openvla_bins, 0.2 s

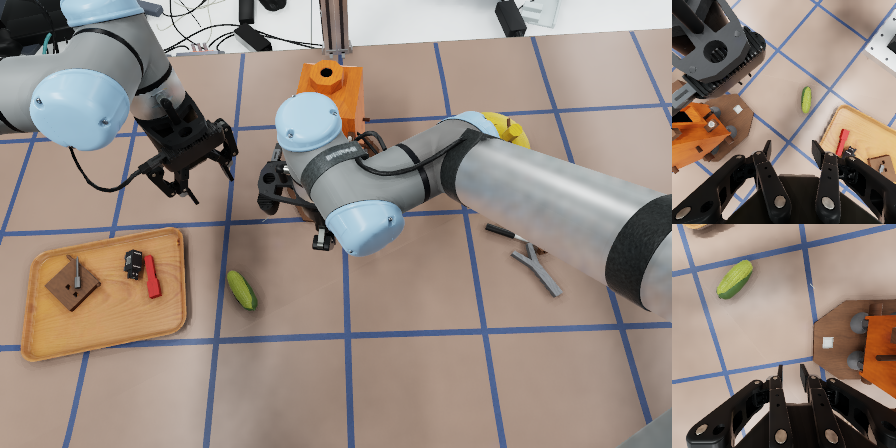R -10 15 775, 7 43 90, 15 -90 42, 30. L -206 -61 715, 17 58 80, -78 58 -25, 65. Camera 798, -5 -42 -91

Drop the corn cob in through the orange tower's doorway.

128 128 128 128 128 128 86 127 136 132 126 129 128 189
